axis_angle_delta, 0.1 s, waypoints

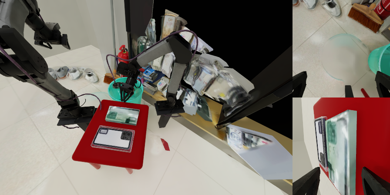R -11 12 441, -73 41 -55, 53 -16 -83, 54. L 274 361 620, 49 2 -87, 1 -100 -2, 90. Camera -385 -27 892, 63 -16 -76, -16 -98 8

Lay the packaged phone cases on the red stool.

right position: 2.7 -1.5 5.1; rotation: -0.56 -0.65 0.52 2.9; gripper: 5.8
left position: 0.0 0.0 0.0
